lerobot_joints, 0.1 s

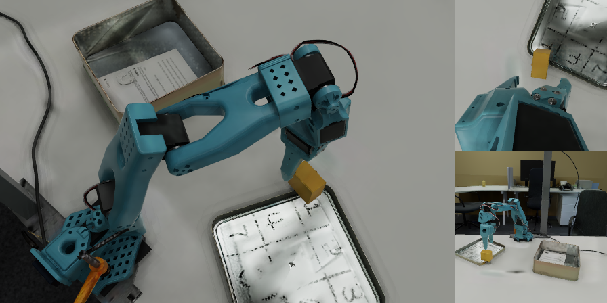R joints 29 26 -34 88 -153, 223 -134 92, 16 -10 -98, -98 10 -17, 49. Camera -10 -207 534, 34 30 -89, 66 -75 0
{"j1.pos": 28.5, "j2.pos": 25.5, "j3.pos": -34.2, "j4.pos": 87.7, "j5.pos": -153.2, "grip.pos": 44}

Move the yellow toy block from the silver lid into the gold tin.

{"j1.pos": 30.6, "j2.pos": 27.0, "j3.pos": -35.1, "j4.pos": 87.8, "j5.pos": -153.9, "grip.pos": 46}
